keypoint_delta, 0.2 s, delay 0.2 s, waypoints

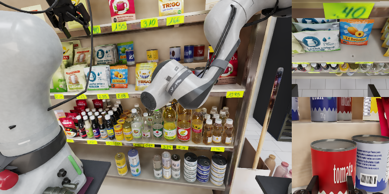R 189 207 682, 58 7 81, 82 0 -58, 40. L -268 -45 599, 9 89 45, 98 -1 -19, 88. Camera 242, -4 38 92, 100 10 0

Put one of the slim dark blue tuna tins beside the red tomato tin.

R493496493501499501507499494
